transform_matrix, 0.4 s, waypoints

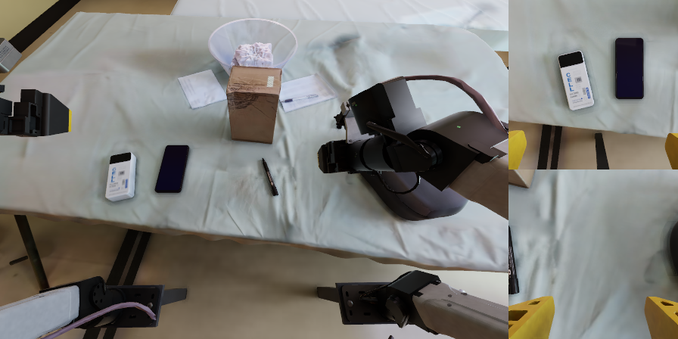R 295 -212 168, 50 3 -87, 9 -100 2, 59. L 275 347 314, 45 -3 -89, -2 -100 2, 93. Camera 45 -10 566, 48 -1 -87, -1 -100 0
right matrix: 0.862 0.092 0.498 0.295 0.090 -0.996 0.029 -0.212 0.499 0.020 -0.866 0.168; gripper: 0.059
left matrix: 0.891 -0.025 0.453 0.275 -0.013 -0.999 -0.029 0.347 0.453 0.020 -0.891 0.314; gripper: 0.093

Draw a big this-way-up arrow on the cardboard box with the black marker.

right matrix: 0.860 0.093 0.501 0.295 0.088 -0.996 0.032 -0.211 0.502 0.017 -0.865 0.170; gripper: 0.060
left matrix: 0.892 -0.029 0.452 0.275 -0.014 -0.999 -0.036 0.346 0.453 0.026 -0.891 0.314; gripper: 0.094
